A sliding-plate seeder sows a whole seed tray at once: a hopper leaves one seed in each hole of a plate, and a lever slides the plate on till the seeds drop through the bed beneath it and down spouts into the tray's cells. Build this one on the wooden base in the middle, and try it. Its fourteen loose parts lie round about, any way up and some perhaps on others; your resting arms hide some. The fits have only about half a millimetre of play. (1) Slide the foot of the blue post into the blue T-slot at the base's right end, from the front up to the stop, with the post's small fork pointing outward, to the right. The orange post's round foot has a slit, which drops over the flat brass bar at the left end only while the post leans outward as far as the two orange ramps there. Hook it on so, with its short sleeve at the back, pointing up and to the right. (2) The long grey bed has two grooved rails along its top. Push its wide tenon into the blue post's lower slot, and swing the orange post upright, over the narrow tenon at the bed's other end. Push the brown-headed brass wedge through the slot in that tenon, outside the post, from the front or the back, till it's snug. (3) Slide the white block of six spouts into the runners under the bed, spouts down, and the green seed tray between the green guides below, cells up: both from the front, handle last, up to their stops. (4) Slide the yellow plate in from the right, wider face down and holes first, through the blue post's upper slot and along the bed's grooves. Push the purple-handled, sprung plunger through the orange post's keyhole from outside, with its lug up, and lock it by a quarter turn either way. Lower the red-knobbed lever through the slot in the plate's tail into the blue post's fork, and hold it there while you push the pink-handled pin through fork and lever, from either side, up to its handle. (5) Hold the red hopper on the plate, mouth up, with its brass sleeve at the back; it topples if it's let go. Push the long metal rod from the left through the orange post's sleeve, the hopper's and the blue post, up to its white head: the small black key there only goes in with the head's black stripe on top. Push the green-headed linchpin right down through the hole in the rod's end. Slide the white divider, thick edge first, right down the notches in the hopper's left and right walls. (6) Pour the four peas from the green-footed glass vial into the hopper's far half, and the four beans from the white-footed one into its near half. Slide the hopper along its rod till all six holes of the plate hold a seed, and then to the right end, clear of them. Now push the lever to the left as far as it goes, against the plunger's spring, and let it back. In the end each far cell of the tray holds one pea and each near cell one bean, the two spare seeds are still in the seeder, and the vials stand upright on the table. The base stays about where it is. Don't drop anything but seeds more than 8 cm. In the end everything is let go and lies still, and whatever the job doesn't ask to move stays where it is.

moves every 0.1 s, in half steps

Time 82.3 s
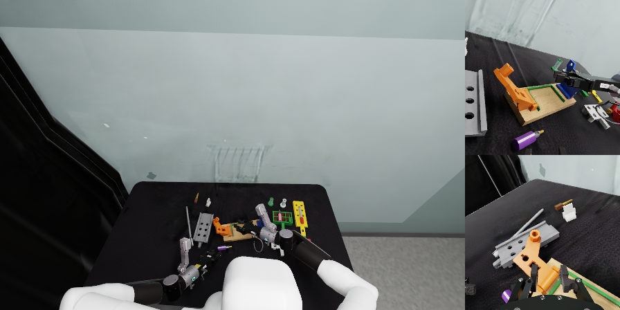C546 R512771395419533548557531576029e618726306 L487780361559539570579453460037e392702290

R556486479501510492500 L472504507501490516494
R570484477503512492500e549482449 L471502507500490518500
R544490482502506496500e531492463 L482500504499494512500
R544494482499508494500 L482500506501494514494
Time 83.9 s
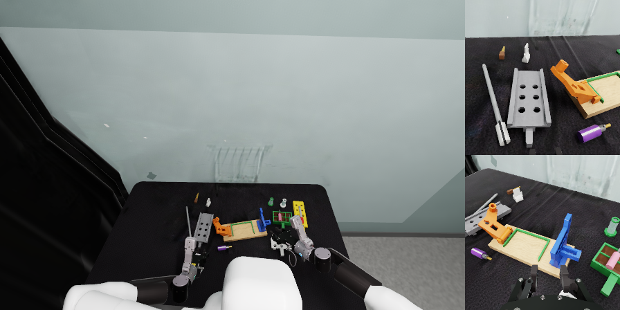C546 R556762382442544569579512560029e642703279 L468785365518557580598493482026e392703292

R554486481501510492500 L481506512501494514500
R570486477503512490500 L475512512501492516500
R544490482501506494500 L485506509501494510500
R539494484499506494500 L497510508
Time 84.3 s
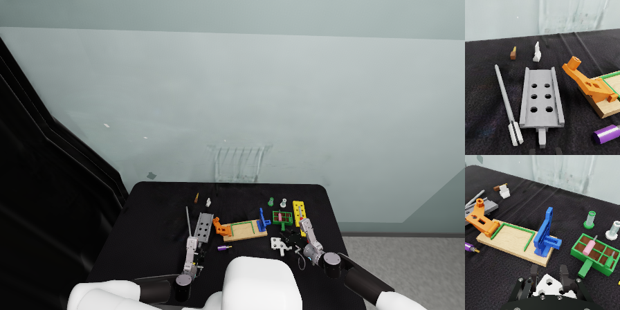C546 R567759378449546573584507554029e644694272 L464787367509558581599503487026e394706294

R539492484501506494500 L499512510
R541492486501506494500 L499512510
R533496487500506496500 L499510508
R525496490502504498500 L501510506
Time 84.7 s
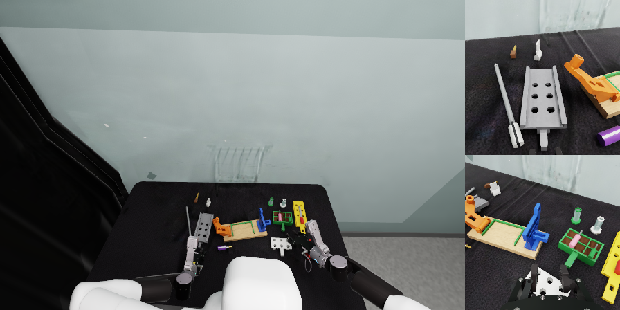C546 R575758376454547576586503551029e645688268 L464789369509558581599503487026e394707295

R513498491 L500506504
R509500491500502498500
R509500493
R511498493500502498500
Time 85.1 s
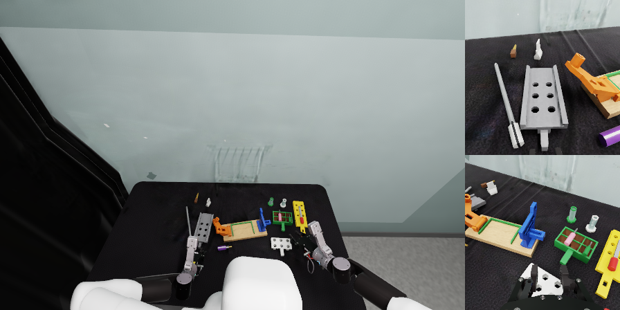C546 R577757375456547576587501550029e645685267 L463790369509558581599503487026e395707295

R513500493
R513498493500502498500
R513500493
R506500495
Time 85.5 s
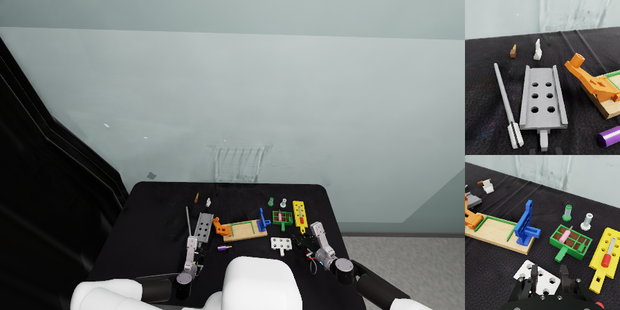C546 R580757374457547577587500549029e645683266 L464790369509558581599503487026e395707295

hold
hold
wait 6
L501510512
L502518522
